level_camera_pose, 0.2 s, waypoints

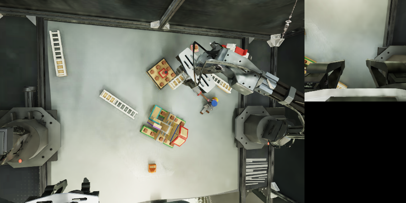R 261 602 64, -2 99 -10, -64 6 77, 31. L -91 508 -239, 5 100 -5, -100 5 0, 42. Camera 711, 24 97 -4, 97 -24 0
R565651266498599490436506577031 L477627190505600495400505500042

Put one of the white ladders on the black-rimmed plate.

R565654270501600499437502577000 L475628190502600495400502499042
